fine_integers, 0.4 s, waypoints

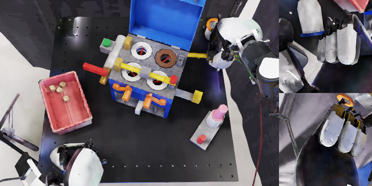R 544 -209 72, 11 61 -79, -99 10 -6, 16, tips 33 91 70, 33 49 75, 25 75 6, 39 75 -6, 52 74 -22. L 271 162 24, 31 42 -85, 80 -60 0, 66, tips 21 -114 72, 19 -23 75, 23 -72 9, 39 -70 -3, 56 -67 -12. Camera 149 -8 721, 40 -1 -92, 0 -100 1
54352,-20910,7241,-17379,18815,5330,1611,3297,9083,6967,3340,4858,7464,2459,7471,616,3937,7501,-604,5215,7413,-2238,27070,16190,2433,-25118,-12556,-7120,6568,2093,-11355,7171,1938,-2325,7485,2273,-7215,878,3914,-7041,-327,5576,-6705,-1214

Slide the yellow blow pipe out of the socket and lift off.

54907,-19329,4435,-18140,18346,5380,0,3297,9095,6970,3340,4849,7468,2458,7471,616,3937,7501,-605,5216,7413,-2236,27084,16168,2442,-25106,-12555,-7111,7196,2093,-11354,7171,1947,-2367,7480,2272,-7215,877,3914,-7041,-327,5575,-6705,-1214
